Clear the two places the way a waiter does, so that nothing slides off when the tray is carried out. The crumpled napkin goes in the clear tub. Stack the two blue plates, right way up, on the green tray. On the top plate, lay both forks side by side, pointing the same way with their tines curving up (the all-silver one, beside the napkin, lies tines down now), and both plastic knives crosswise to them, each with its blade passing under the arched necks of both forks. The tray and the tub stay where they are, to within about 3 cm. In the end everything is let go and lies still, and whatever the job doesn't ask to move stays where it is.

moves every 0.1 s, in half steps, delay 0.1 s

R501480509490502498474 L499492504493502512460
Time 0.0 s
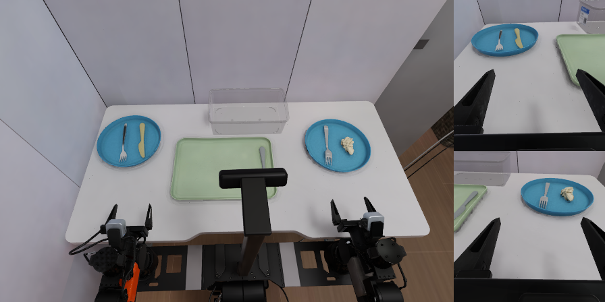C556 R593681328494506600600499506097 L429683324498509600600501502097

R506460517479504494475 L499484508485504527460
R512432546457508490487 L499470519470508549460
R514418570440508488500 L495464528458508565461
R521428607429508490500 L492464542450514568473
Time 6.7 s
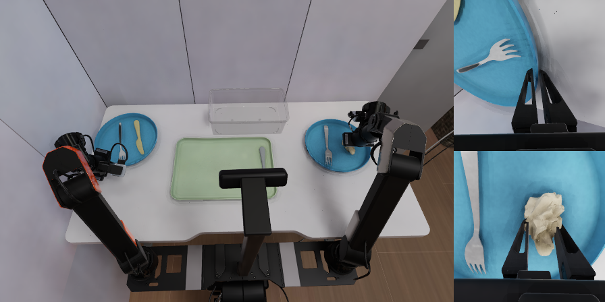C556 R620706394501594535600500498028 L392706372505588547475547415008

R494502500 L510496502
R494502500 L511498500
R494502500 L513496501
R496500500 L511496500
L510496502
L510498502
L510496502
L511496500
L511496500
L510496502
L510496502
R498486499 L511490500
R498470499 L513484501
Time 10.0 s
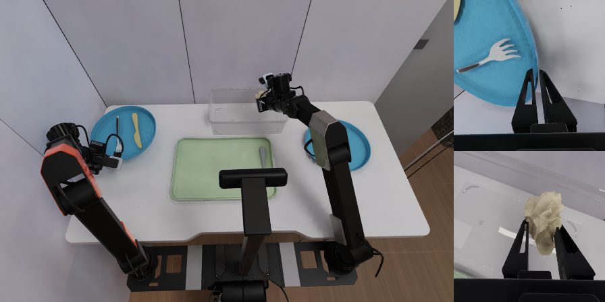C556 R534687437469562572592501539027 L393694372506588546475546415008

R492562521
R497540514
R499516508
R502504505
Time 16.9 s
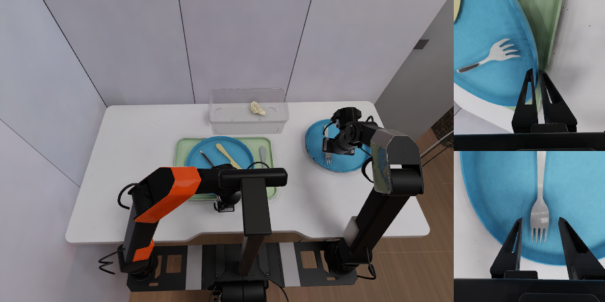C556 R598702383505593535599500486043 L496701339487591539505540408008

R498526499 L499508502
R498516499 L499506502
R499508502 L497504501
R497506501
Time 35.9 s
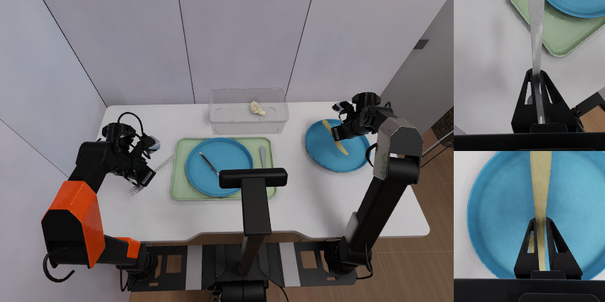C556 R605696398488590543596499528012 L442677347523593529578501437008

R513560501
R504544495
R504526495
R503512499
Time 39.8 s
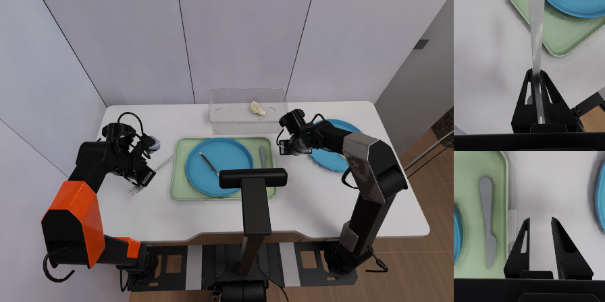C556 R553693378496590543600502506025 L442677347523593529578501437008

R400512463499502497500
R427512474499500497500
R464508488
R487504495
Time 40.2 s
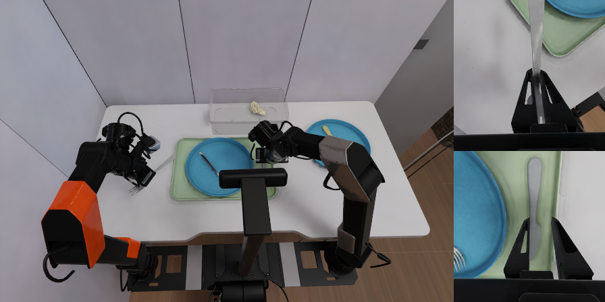C556 R536695372498590543600502503025 L442677347523593529578501437008

hold
R498498499
R496498499
R496498499
R496498499
R496496499
R496496499
hold
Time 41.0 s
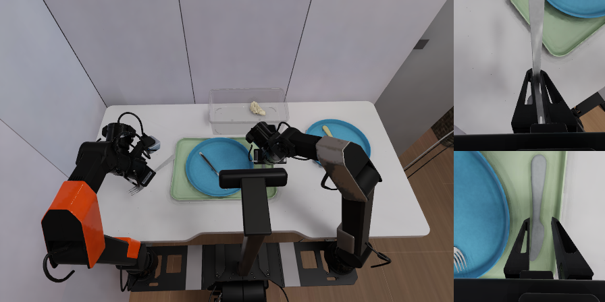C556 R536695372498591542600501503025 L442677347523593529578501437008

hold
hold
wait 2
R499514502
R497526503
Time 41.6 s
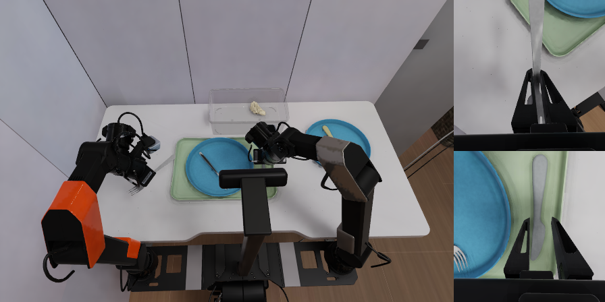C556 R535695372497590543600501503025 L442677347523593529578501437008

R497542503
R499552502
R502548501
R504540500
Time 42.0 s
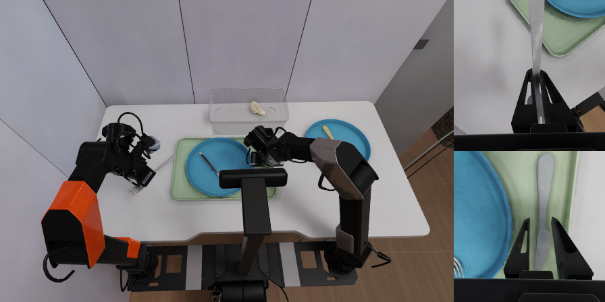C556 R534701373497590543600502503025 L442677347523593529578501437008

R504526500
R504516500
R503508499
R503506499
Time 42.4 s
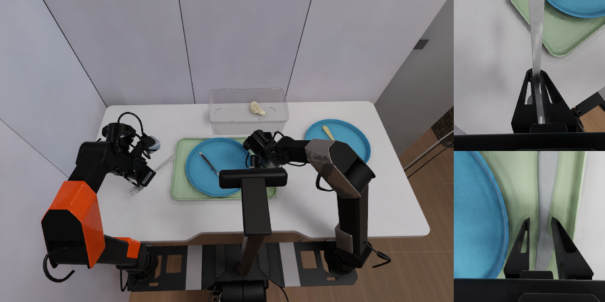C556 R534705372497590543600502503025 L442677347523593529578501437008

R504504500498500499474
R504504501498500499474
R502504501500500500488
R503504499501500498489
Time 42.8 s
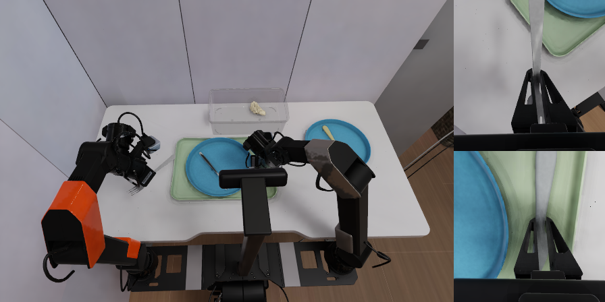C556 R534706372497590543600502503012 L442677347523593529578501437008

R503504499499500497489
R504504500
R504504500
R505506498
R505506498
R505506498
R503504499
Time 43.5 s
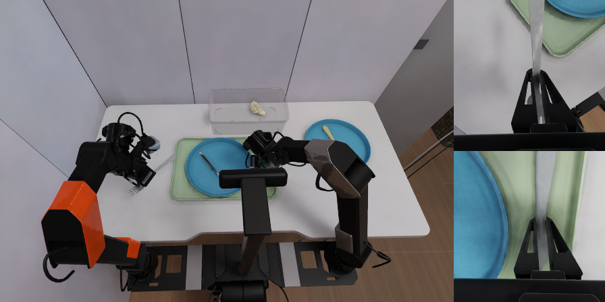C556 R534706373497590543600501503012 L442677347523593529578501437008

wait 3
R503504499
hold
R500490500
R500476500
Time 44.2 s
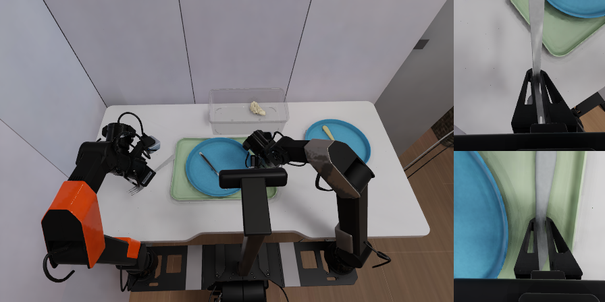C556 R534706372498590543600501503012 L442677347523593529578501437008

R510454502
R515434510503498503490
R552436527504492506490
R587446540506488507490
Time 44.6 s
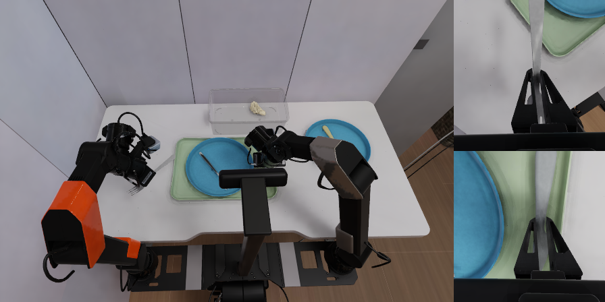C556 R537700372499591540600499506012 L442677347523593529578501437008

R619458548507490505490
R626468547505488504490
R629476548505488504490
R631482549506490502490
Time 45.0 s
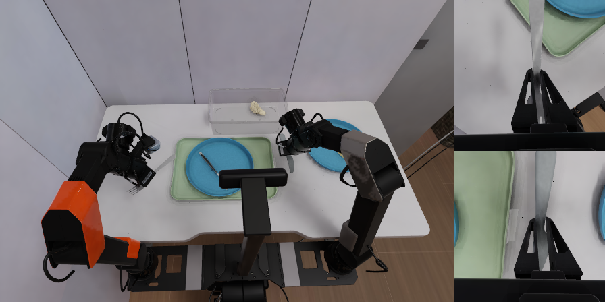C556 R559694381492591540598500519012 L442677347523593529578501437008

R630492546504490501490
R629500548504488501490
R626510547504490501490
R621518547502490501490
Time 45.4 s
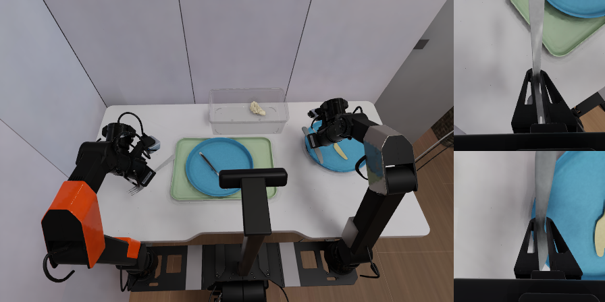C556 R583694390487591540595500531012 L442677347523593529578501437008

R588534534500494500490
R557548524500498500490
R522552511
R507550503
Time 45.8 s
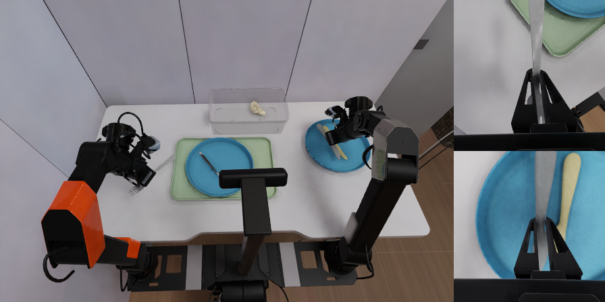C556 R599700396485590541594499535012 L442677347523593529578501437008

R503534499
R502516501
R501504503
hold
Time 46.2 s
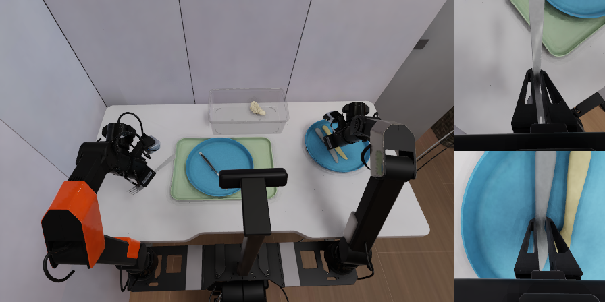C556 R599706396485590540594500535012 L442677347523593529578501437008

hold
hold
R503500499500500500514
R503500499500500500510
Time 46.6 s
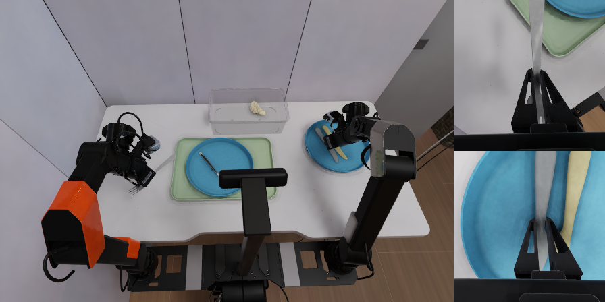C556 R599706396485590541594499535013 L442677347523593529578501437008

R500486500500500500506
R500470500
R473452498
R445438493508498501500
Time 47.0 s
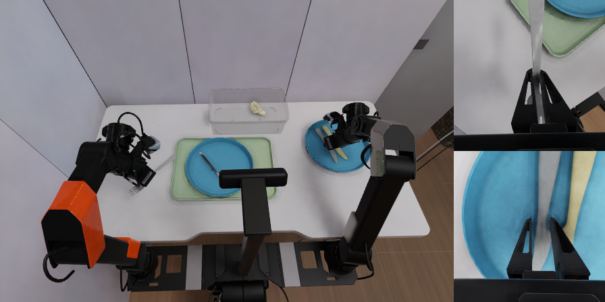C556 R599705395485592537594501535021 L442677347523593529578501437008

R396444481510494502500
R369452473510492502500
R353462464510490502500
R356466463510490502500
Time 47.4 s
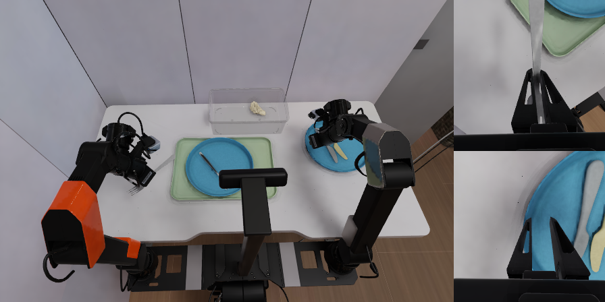C556 R579697391483590540593501536021 L442677347523593529578501437008

R353468464509490504500
R353472464507490503500
R353478464507490503500
R352480466507490503500
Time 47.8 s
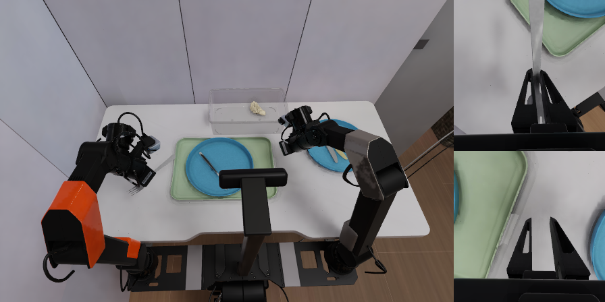C556 R551693383481588543592501540021 L442677347523593529578501437008

R351490464506490502500
R349496465505490504500
R349502465505492504500
R351506464504492501500
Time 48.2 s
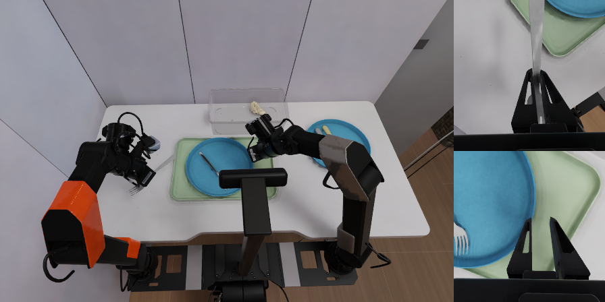C556 R523691376477586546590501544021 L442677347523593529578501437008

R351510464504490501500
R355514465504492501500
R386516473
R416518478500496500500
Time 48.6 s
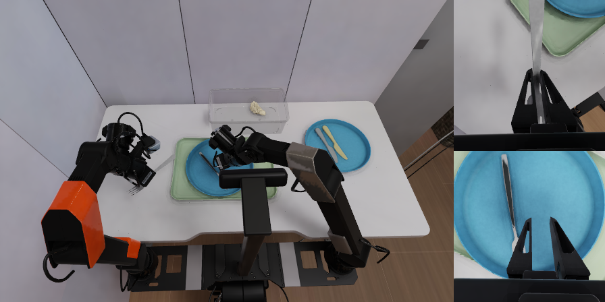C556 R496691369473584547588501548021 L442677347523593529578501437008

R459514490
R484506498
R496498500
R497492503
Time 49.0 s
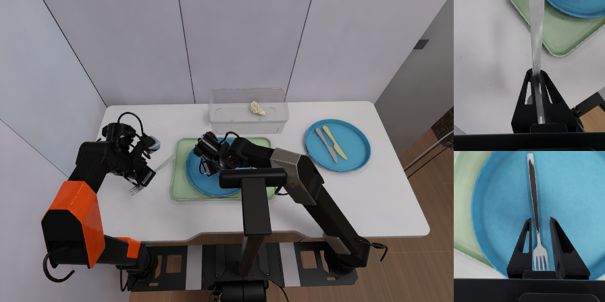C556 R488694367474585546587500549021 L442677347523593529578501437008

R497490503
R497490501
R497490501
R497490501
R497490501
R497490501
R497490501
R497490501
R497490501
R497490501
R497490501
R497490501
R497490501
R497492501
R499494502
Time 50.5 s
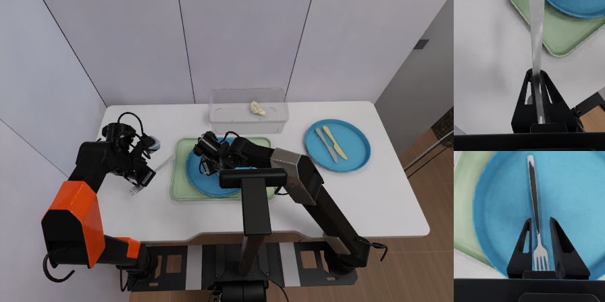C556 R488693367474585546587501549021 L442677347523593529578501437008

R499496502
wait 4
R498510499500492500500
R499524497500484500500
R501538496500484500500
R507546498500486500500
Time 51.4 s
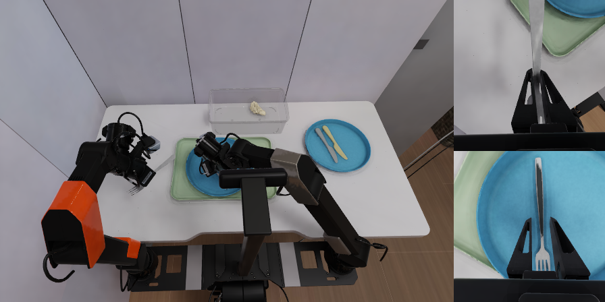C556 R486695367469584545584501555021 L442677347523593529578501437008

R506540500500492500500
R506532500
R502518501
R502512501
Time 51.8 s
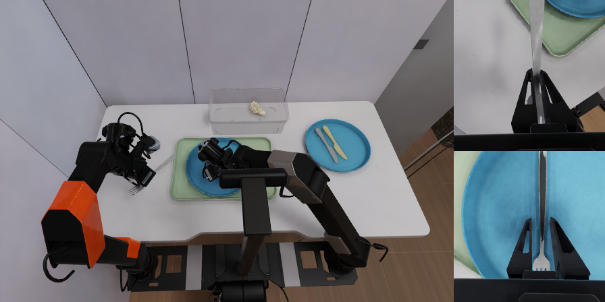C556 R487702366467583544581501558021 L442677347523593529578501437008

R502508501
R504508501
R504506501499500497479
R504506501499500497479
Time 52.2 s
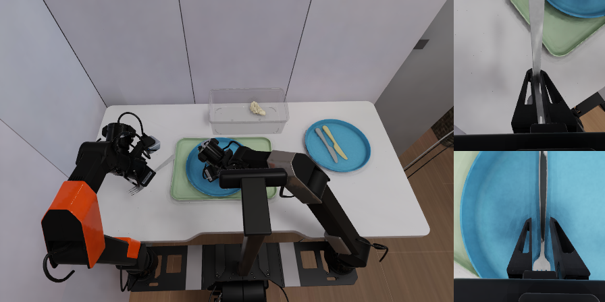C556 R487703366467583544581501558015 L442677347523593529578501437008

R504506501499500497492
R504508501499500497495
R504508501499500497495
R504508501499500497495
R504508501
R504508500
R504508500
R504508500
R502506501
R502506501
R504508500
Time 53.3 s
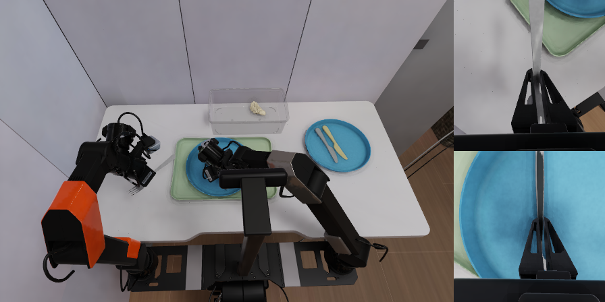C556 R487703366467584544581501558006 L442677347523593529578501437008

R504508500
R502506501
R502504501
R502506501
R504508500
R504508500
R502506501
R502504501
R502506501
R502506501
R503506499
R504508500
R504508500
R502506501
R502490501
R502476501
R516456502500506500495
R528438506501512503495
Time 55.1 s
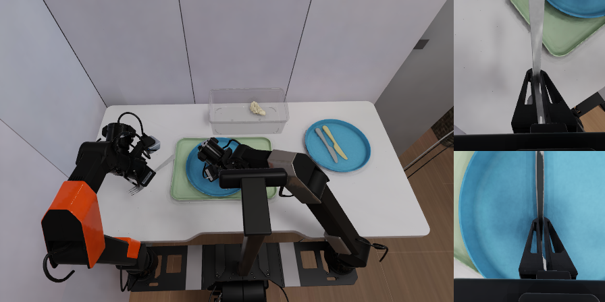C556 R488701366469585543581500558006 L442677347523593529578501437008

R574444514501532503495
R612454522503550503495
R642468521502558501495
R648472517502560501495
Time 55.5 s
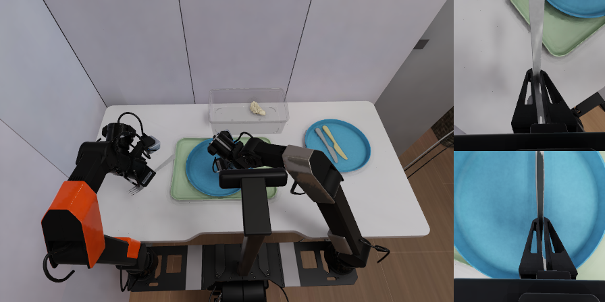C556 R503694369481584550594501535006 L442677347523593529578501437008

R650474518502560501495
R650476518503560503495
R652482518503562503495
R651486516502562501495
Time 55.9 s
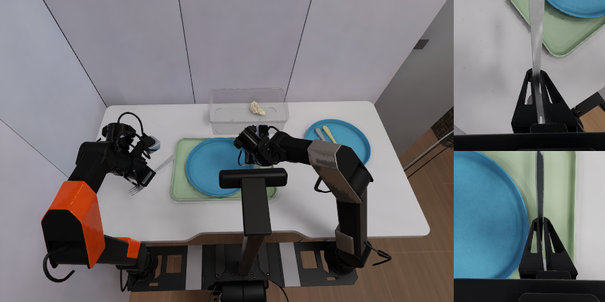C556 R532692373504584554600501491006 L442677347523593529578501437008

R651490516500562500495
R649494515500562500495
R651498516500562500495
R649502515500562500495
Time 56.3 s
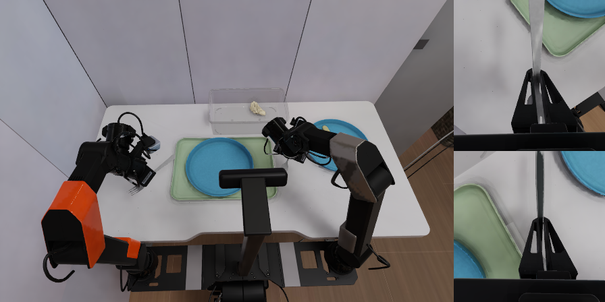C556 R562691377526585547586502449006 L442677347523593529578501437008

R651506516501564498495
R649508513501562498495
R645512513500562500495
R642518515498562499495
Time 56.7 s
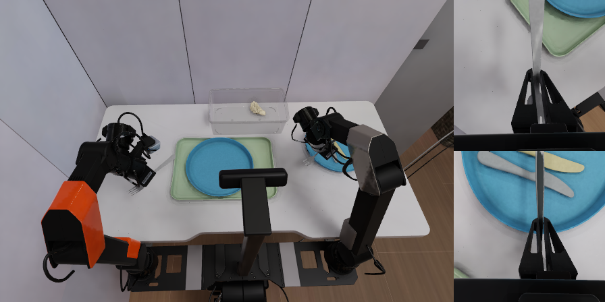C556 R592692380544584531556502417006 L442677347523593529578501437008

R608532514498548499495
R577548511498532499495
R536556506498514499495
R513556499498506499495
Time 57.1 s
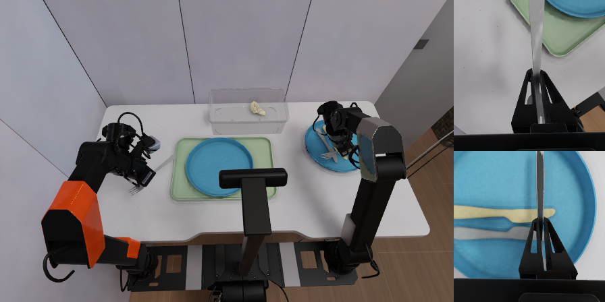C556 R611698383551584518530502405006 L442677347523593529578501437008

R502542494
R499524497
R500510500
R500504500
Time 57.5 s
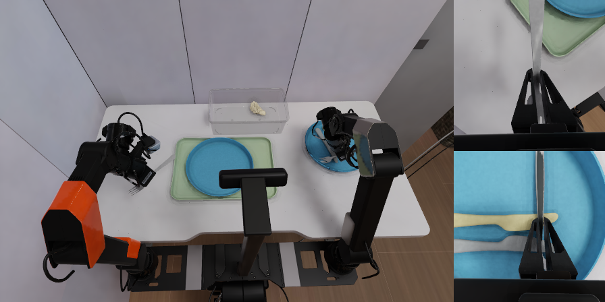C556 R612704383551584516528501404006 L442677347523593529578501437008

hold
hold
hold
hold
hold
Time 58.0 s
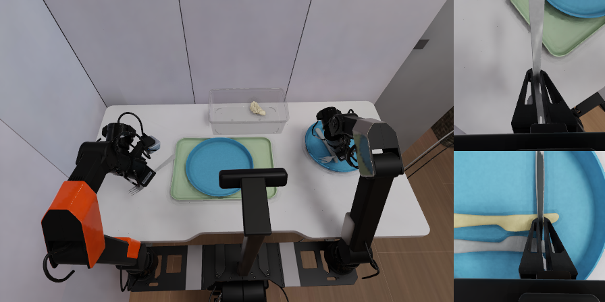C556 R612704383552584517528502404006 L442677347523593529578501437008

R499502497499500502514
R499500497499500502511
R501484498500500500507
R501470498501500503500
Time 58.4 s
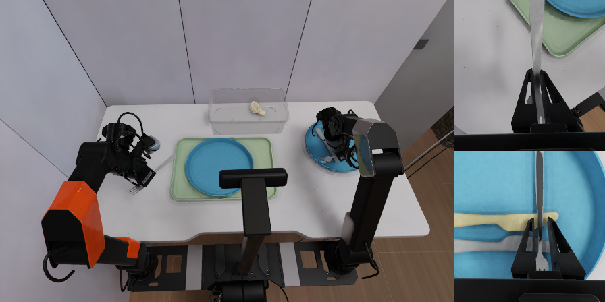C556 R612705383551584516528501404016 L442677347523593529578501437008

R510458474513494527508
R520448450525490546508
R539446410537490566500
R541452396548486581500
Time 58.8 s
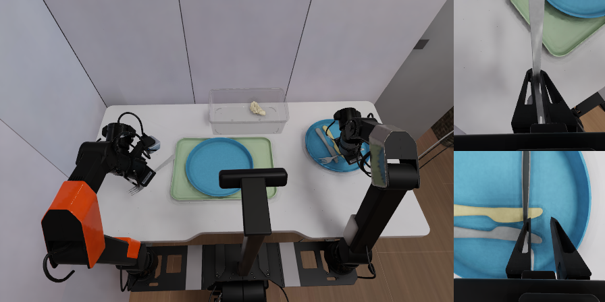C556 R613701376526593524533515407023 L442677347523593529578501437008

R543460407539496560500
R534470434526502538500
R512486470514498518500
R511496487503504503500
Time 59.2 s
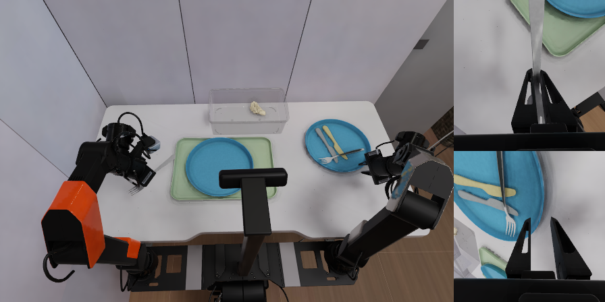C556 R619696361487588545527547416023 L442677347523593529578501437008

hold
R502496501
R502496501
R501494503
R499496502
R499496502
R501494503
R500496500
R500496500
R501496503
R499496502
R500496500
R502496501
R502496501
R499496502
R499496502
R501496503
R502496501
R500496500
R499496502
R501496503
R502496501
R502496501
R496508509
R492518516
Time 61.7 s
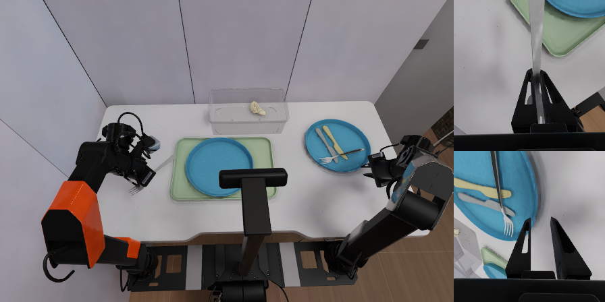C556 R620696360487588545526547416023 L442677347523593529578501437008

R487532523
R486540525
R490538520
R492534514
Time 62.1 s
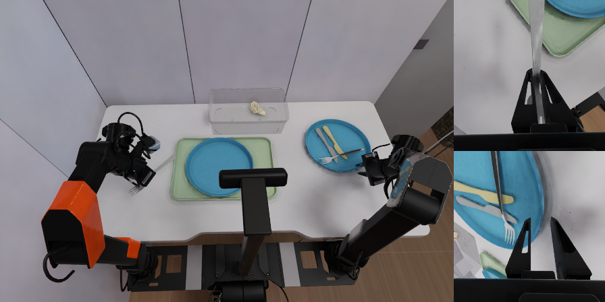C556 R618701364487588546526548416023 L442677347523593529578501437008

R496522509
R495514507
R499506504
hold
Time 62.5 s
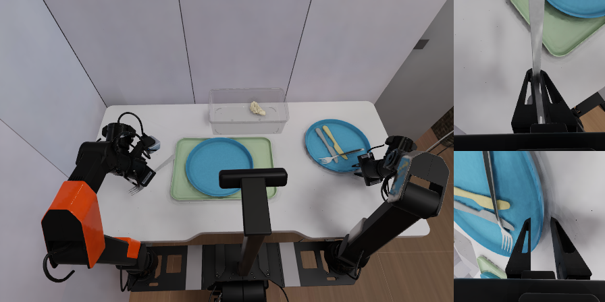C556 R617705366486588546526548416023 L442677347523593529578501437008

R499500502500498500476
R499500504502498501476
R500498504503498499490
R501498503501500498493
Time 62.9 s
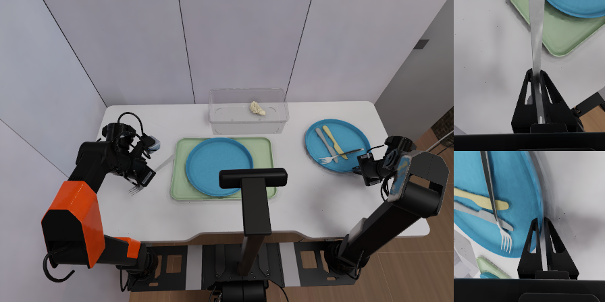C556 R617706366486588546526548416008 L442677347523593529578501437008

R501498503500500500493
R499498502500498500493
R499492502
R499484502
R499466502
R500450504
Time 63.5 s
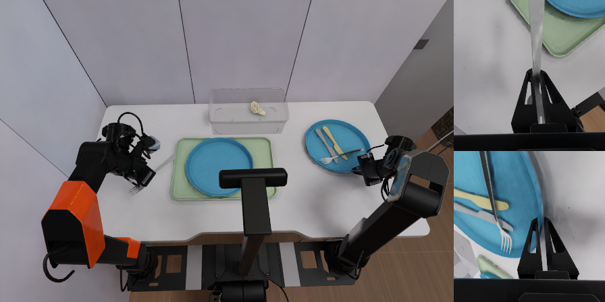C556 R617705365485589543526546415008 L442677347523593529578501437008

R502438507506498496493
R504434512510498495493
R505446510510498497493
R503458510508498497493
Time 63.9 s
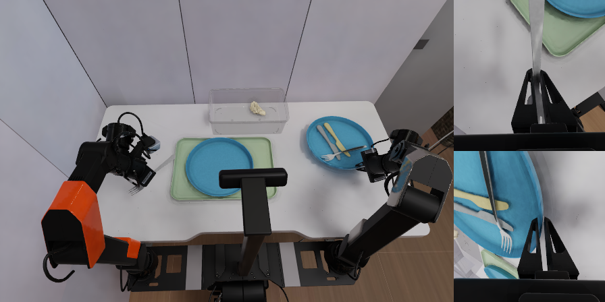C556 R616697365485589542526545414008 L442677347523593529578501437008

R503474508505500498493
R503482508505500498493
R503486508505500498493
R503488508505500498493
